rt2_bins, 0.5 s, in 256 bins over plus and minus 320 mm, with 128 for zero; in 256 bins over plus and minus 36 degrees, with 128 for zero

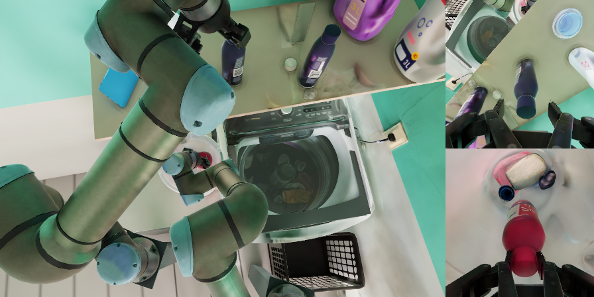R 463 192 -475, 40 -14 -91, 32 95 0, 37. L 566 112 238, 40 -14 -91, 33 94 0, 68. Camera 154 -5 757, 29 9 -95, 28 -96 -1

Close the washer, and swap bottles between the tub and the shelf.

0 128 128 121 128 128 128 254 128 128 128 128 128 128 56
